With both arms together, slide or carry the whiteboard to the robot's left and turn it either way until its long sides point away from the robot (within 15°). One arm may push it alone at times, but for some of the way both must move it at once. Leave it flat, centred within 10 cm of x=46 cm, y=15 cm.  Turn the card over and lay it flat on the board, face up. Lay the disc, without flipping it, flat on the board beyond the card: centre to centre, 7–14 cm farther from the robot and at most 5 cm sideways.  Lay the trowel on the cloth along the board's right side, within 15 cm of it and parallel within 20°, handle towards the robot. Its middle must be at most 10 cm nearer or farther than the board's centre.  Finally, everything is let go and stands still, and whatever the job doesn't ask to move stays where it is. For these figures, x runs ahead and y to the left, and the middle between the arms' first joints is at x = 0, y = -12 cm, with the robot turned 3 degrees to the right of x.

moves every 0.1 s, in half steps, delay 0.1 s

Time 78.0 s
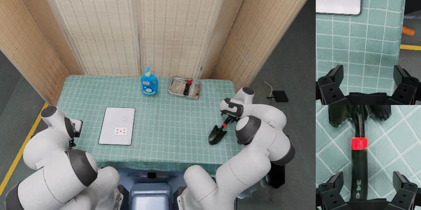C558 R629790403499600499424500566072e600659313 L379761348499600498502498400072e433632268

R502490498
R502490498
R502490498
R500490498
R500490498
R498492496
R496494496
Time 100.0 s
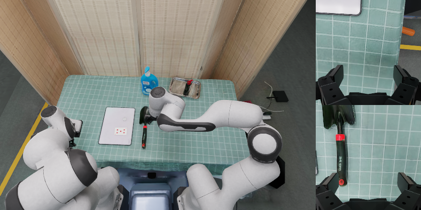C558 R500752373500600500600500499085e600658312 L379761348499600498502498400072e433632268

hold
hold
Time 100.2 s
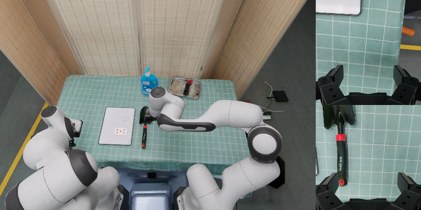C558 R500752373500600500600500499085e600658312 L379761348499600498502498400072e433632268

done
